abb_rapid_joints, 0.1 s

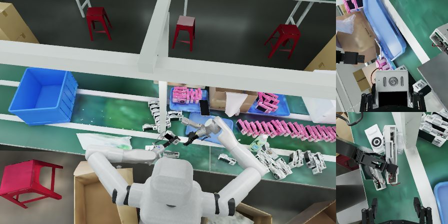R joints 69 45 -68 -97 39 60 56, 419 -80 186, 1 53 -85, 94 -29 -17, 70. L joints -76 50 111 -125 30 40 -15, 424 9 152, 71 -55 -44, -16 48 -86, 59. Camera -126 20 1350, 55 4 -84, 9 -100 2
T_ROB_R: MoveAbsJ [68.8,45.4,-68.1,-96.6,38.9,59.6,55.5], vmax, fine, tool0;
T_ROB_R: g_MoveTo 69.7;
T_ROB_L: MoveAbsJ [-76.1,50.2,111.1,-125.4,30.3,40.1,-14.6], vmax, fine, tool0;
T_ROB_L: g_MoveTo 59.1;

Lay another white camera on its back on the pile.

T_ROB_R: MoveAbsJ [79.1,48.3,-78.7,-96.1,32.3,62.2,64.1], vmax, fine, tool0;
T_ROB_R: g_MoveTo 70.0;
T_ROB_L: MoveAbsJ [-76.6,55.5,107.2,-129.1,19.5,40.8,-20.0], vmax, fine, tool0;
T_ROB_L: g_MoveTo 18.6;
